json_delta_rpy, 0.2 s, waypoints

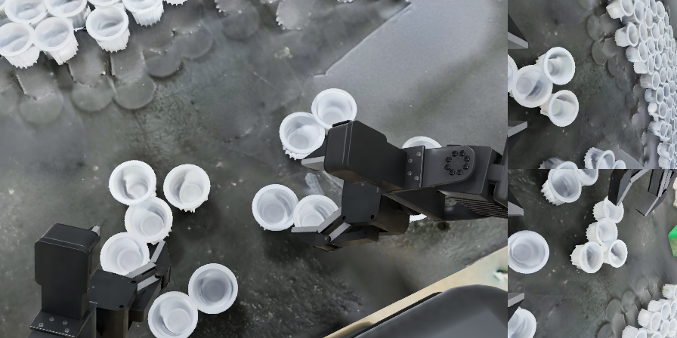R 296 -108 106, 40 57 -72, 83 -56 2, 75. L 334 98 98, 61 -47 -64, -61 -79 0, 71. Camera 162 21 753, 28 -13 -95, -42 -91 0

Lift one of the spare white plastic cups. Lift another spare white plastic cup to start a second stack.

{"right": {"position": {"x": -0.3, "y": 4.6, "z": -3.7}, "rotation": {"roll": -1.1, "pitch": 1.0, "yaw": 2.5}, "grip": 0.69}, "left": {"position": {"x": 0.6, "y": -0.3, "z": 0.4}, "rotation": {"roll": 0.2, "pitch": 0.0, "yaw": -0.2}, "grip": 0.66}}
